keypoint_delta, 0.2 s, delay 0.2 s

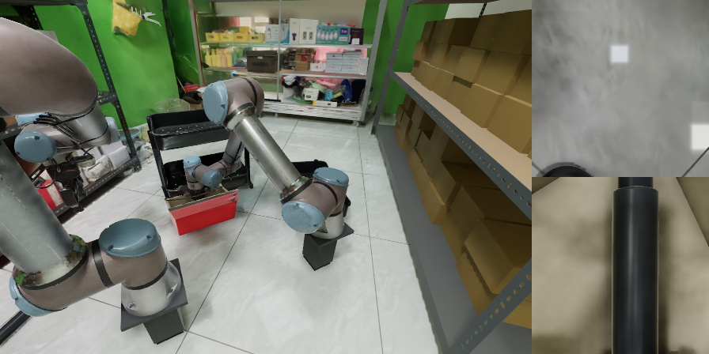R -330 806 932, 0 100 0, -4 0 100, 43. L -637 514 643, 1 100 0, 44 0 -90, 87. Camera 835, 0 53 85, 100 0 0

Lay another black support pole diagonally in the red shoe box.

R500466499500501506500501497 L500500500502500496498500504
